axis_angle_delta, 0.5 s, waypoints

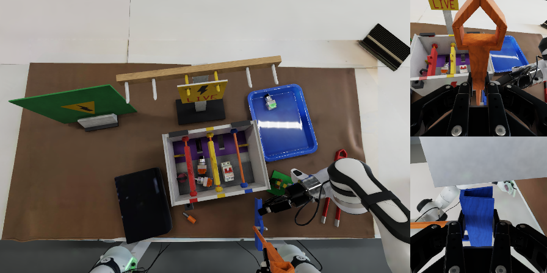R 290 -196 170, -39 92 -7, -5 -9 -99, 37. L 238 -150 380, 81 -3 -58, 2 -100 7, 20. Camera 454 18 866, 15 -2 -99, 0 -100 2

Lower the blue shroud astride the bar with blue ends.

right position: -0.2 0.3 0.1; rotation: 0.15 0.02 0.99 0.6; gripper: 0.0
left rotation: 0.57 -0.79 0.21 0.1; gripper: 0.0
